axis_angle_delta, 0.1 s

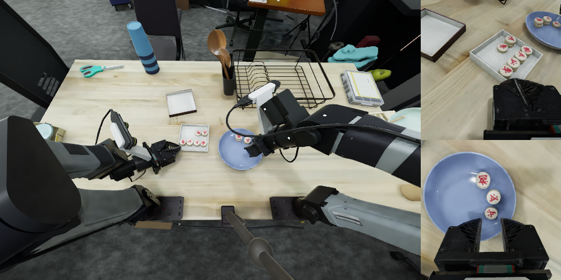R 211 -107 50, 23 16 -96, 58 -82 1, 35. L 206 180 31, 52 -77 -37, -79 -60 13, 0. Camera 21 65 525, 40 -1 -92, 0 -100 2

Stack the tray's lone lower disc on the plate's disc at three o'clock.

right position: 1.6 3.6 2.5; rotation: 0.14 -0.22 0.97 8.1; gripper: 3.3
left position: -0.2 0.1 -0.5; rotation: 0.75 0.66 0.02 1.4
